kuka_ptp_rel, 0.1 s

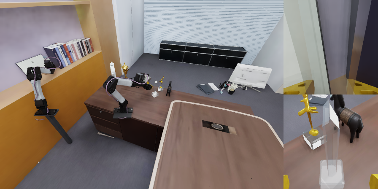R joints -48 64 34 4 13 6, 211 -691 181, 42 -80 -42, -89 -46 1, 77. L joints 10 121 88 34 -30 0, 588 585 273, 77 64 2, 64 -77 1, 31. Camera -829 -583 908, 77 -1 -64, -2 -100 -1

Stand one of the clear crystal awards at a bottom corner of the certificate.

R: PTP_REL {A1 -0.36, A2 2.16, A3 0.49, A4 1.66, A5 -0.34, A6 -0.26}
R: GRIP(77.7)
L: PTP_REL {A1 0.02, A2 -0.03, A3 -0.08, A4 -0.02, A5 0.09, A6 -0.06}
L: GRIP(62.2)
